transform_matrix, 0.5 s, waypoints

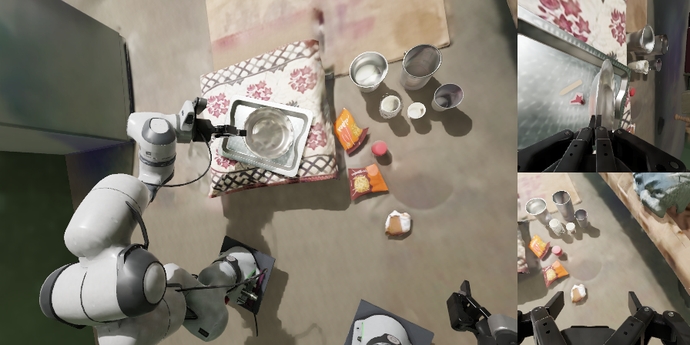R 349 -333 334, 46 -1 -89, 2 -100 2, 88. L 497 361 104, 22 -67 -71, 23 -67 71, 3. Camera 491 -58 961, -11 35 -93, 29 -88 -36
right matrix: 0.889 0.018 0.457 0.349 0.026 -1.000 -0.011 -0.333 0.457 0.022 -0.889 0.334; gripper: 0.088
left matrix: 0.948 0.228 0.223 0.497 0.319 -0.668 -0.672 0.361 -0.004 0.708 -0.706 0.104; gripper: 0.003

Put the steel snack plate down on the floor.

left matrix: 0.948 0.223 0.229 0.493 0.320 -0.668 -0.672 0.358 0.002 0.710 -0.704 0.121; gripper: 0.000
